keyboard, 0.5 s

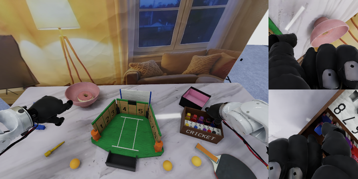R 400 541 336, 23 96 -14, -35 -5 -94, 25, tips -56 -113 190, -44 -146 199, -50 -116 104, -25 -109 113, -14 -106 107. L -303 424 300, 14 96 26, 11 -27 95, 33, tips -24 117 209, -10 148 210, -23 116 122, -2 109 119, 11 106 111. Camera 619, -1 69 72, 100 2 0

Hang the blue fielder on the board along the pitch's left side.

R> f2 w1
